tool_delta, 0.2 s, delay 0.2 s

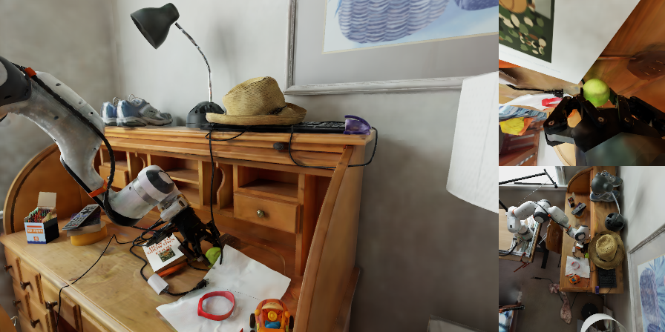R -109 427 687, 64 73 -26, 53 -17 83, 59. Camera 464, 0 20 98, 100 0 0

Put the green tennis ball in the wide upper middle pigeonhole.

R492493417501499502460
